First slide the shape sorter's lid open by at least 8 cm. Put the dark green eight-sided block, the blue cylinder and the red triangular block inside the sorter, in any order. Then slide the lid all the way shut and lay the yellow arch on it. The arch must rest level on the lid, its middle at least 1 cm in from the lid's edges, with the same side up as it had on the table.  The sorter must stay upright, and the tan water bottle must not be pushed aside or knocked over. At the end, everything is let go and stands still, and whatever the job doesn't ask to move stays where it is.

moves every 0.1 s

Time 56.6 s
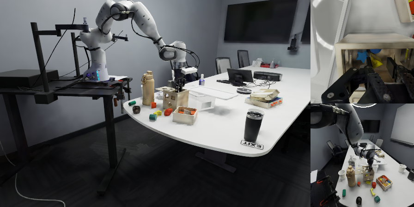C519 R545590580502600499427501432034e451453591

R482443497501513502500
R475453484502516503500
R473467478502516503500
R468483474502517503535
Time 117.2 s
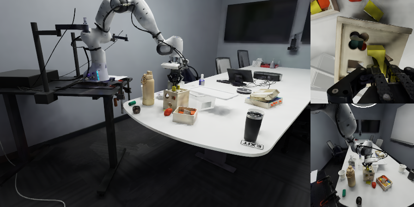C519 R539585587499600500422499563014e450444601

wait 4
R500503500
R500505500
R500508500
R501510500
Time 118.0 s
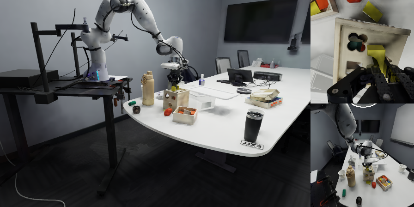C519 R538585587499600500422499563014e450444601

R502509501
R504509501
R505508501500500499516
R505507501500500499516
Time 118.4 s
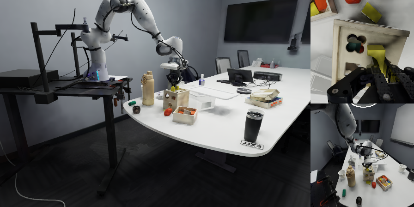C519 R537585587498600500422499563018e450444601

R505507501500500499516
R505507501500500499508
R506507501
R505506500
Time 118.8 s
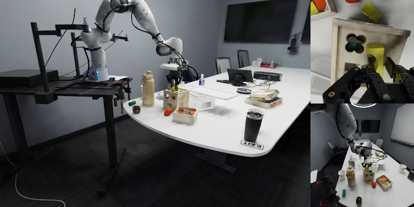C519 R537587588499600500422499563030e450444601

R505504499
R505501498
R504500498
R503499499
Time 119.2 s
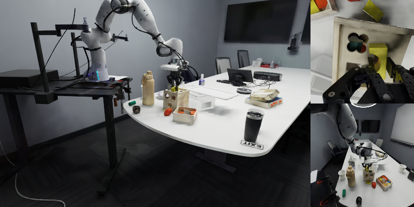C519 R538587587499600500423499563030e451445601

hold
R497491501
R494483502
R493472502500500500540
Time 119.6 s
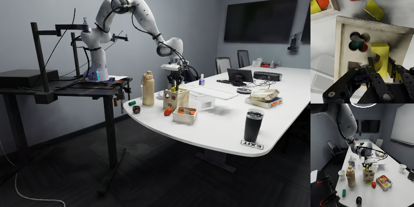C519 R539587587500600500423500563031e451445601

R492462502500500500540
R490453503501500501540
R487448506502500502540
R485442507502500502537
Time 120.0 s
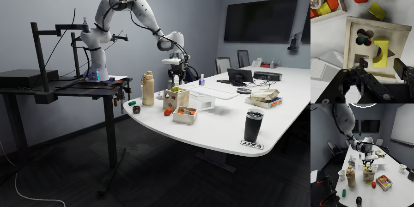C519 R541576586501600498423502564064e447440603

R484439507503500502528
R482454507503499502519
R482470507503499502510
R482486507503498502500
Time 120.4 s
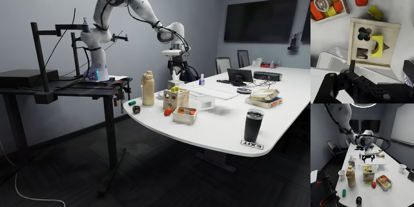C519 R541563586502600497424503565088e442434605

R483495507504498502500
R484497507504498502500
R486496506504498502500
R489495505503498502500
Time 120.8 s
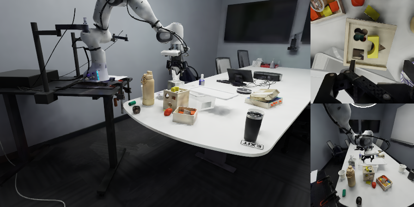C519 R539564587500600500423500564088e441433605

R492494503
R496495502
R498497501
hold
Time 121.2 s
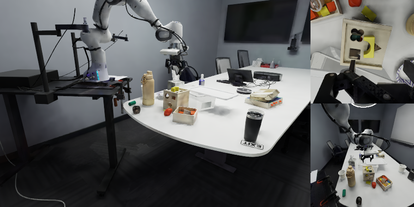C519 R537562588499600501422499563088e439432606

hold
R501502500
R502502499
R502502499
R502502499
R502502499
R502502499
R502502499
R502502499
R502502499
R502501499
R502501499
R503500499
R503500499
R503500499
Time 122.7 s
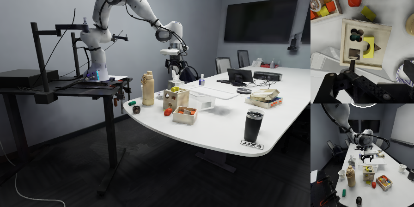C519 R537562588499600501422499563088e440432605

hold
hold
hold
hold
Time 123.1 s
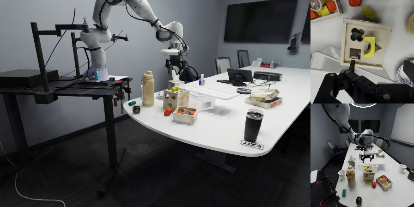C519 R537562588499600501422499563088e440432605

hold
hold
hold
hold
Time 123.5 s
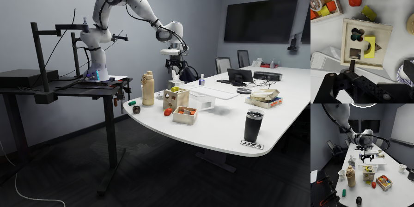C519 R537562587499600501422499563088e440432605

hold
hold
hold
hold
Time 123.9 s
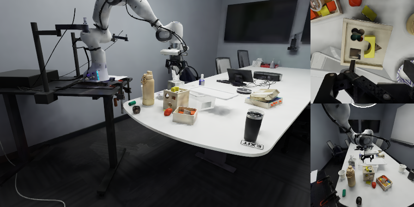C519 R537562587499600501422499563088e440432605

hold
hold
hold
hold
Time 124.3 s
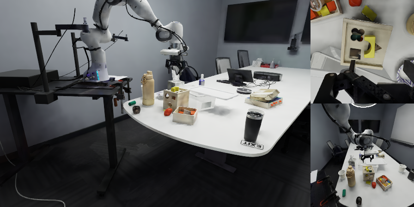C519 R537562587499600501422499563088e440432605

done
